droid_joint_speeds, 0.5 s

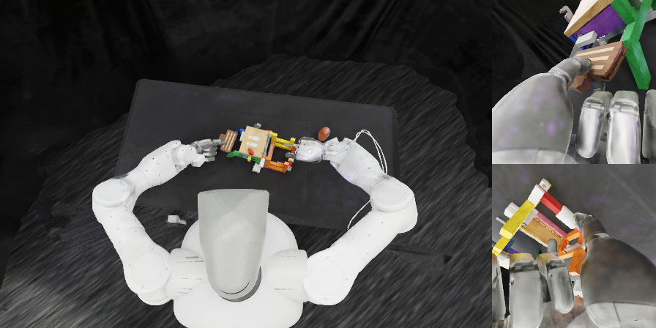R joints 87 -50 -38 74 -130 -50 25, 458 -219 84, 33 25 -91, -24 -91 -33, 40, tips -48 -71 200, -46 -120 200, -24 -78 98, -3 -82 92, 18 -87 80. L joints 71 -42 -18 73 26 0 -19, 510 81 76, 18 -98 -5, 10 7 -99, 10, tips -40 83 192, -41 101 193, -25 75 101, -5 78 96, 15 80 86. Camera 42 -27 1288, 30 1 -96, 2 -100 -1

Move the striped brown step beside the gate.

[0.00, 0.00, 0.00, 0.00, 0.00, 0.00, 0.00, 0.55, 0.000, 0.000, 0.000, 0.000, 0.000, 0.000, 0.000, 0.000, 0.000, 0.000, 0.000, 0.000, 0.000, 0.000, 0.000, 0.19, -0.16, -0.13, 0.32, -0.42, -0.11, 0.12, 1.00, 0.000, 0.000, 0.000, 0.000, 0.000, 0.000, 0.000, 0.000, 0.000, 0.000, 0.000, 0.000, 0.000, 0.000, 0.000]
